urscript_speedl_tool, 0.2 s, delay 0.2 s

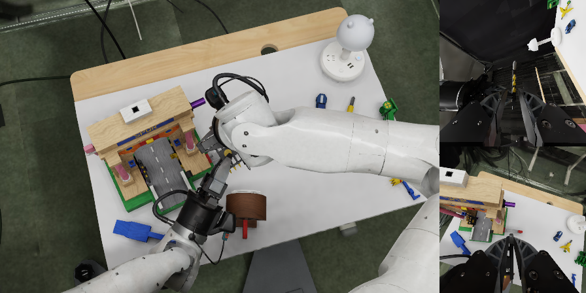R 12 933 351, -16 92 36, 83 -7 55, 8. L 12 964 301, 46 -25 85, -16 92 36, 20. Camera 1230, 0 95 32, 100 0 0

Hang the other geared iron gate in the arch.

speedl(in_tool([0.000, 0.000, 0.000, 0.00, 0.00, 0.00]), a=5) # right
rq_move(255) # right
speedl(in_tool([0.001, -0.002, 0.026, 0.00, 0.00, 0.00]), a=5) # left
rq_move(191) # left
